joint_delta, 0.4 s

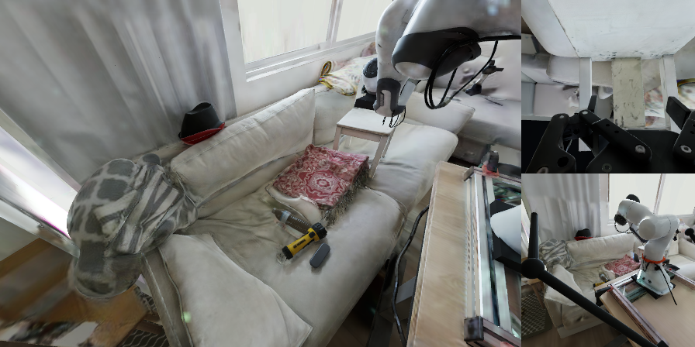R joints 5 76 -59 -106 -8 181 88, 451 -598 431, -5 -83 -56, 100 -4 -3, 88. Camera 322 482 825, 48 -54 -69, -78 -62 -7

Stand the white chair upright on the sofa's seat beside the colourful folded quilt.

done
